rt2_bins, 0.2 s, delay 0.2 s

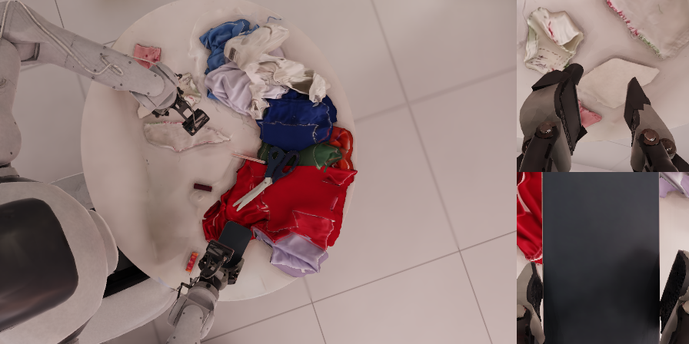R 312 -144 69, 51 43 -74, 69 -73 4, 91. L 315 300 134, 0 0 -100, -90 -43 0, 29. Camera 440 -58 1575, 3 7 -100, 93 -36 0

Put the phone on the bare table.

0 127 122 128 124 131 101 147 128 128 128 128 128 128 194
